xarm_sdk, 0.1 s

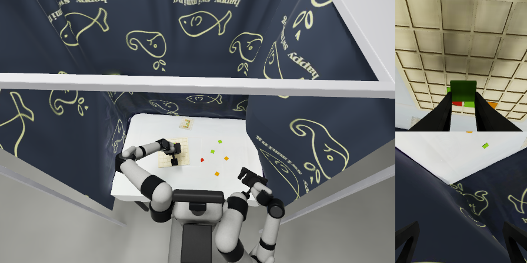R 195 -261 319, 75 -2 -66, 33 88 35, 89. L 443 173 50, 28 -5 -96, -16 98 -10, 24. Camera -189 -9 1337, 53 2 -85, 3 -100 -1
right.set_servo_cartesian([195.3, -261.0, 318.8, 152.2, 42.0, 140.2])
right.set_gripper_position(844)
left.set_servo_cartesian([442.9, 173.0, 50.0, -174.3, 15.3, -169.0])
left.set_gripper_position(223)

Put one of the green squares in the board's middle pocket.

right.set_gripper_position(842)
left.set_servo_cartesian([460.8, 182.6, 45.1, -174.1, 16.3, -170.8])
left.set_gripper_position(169)
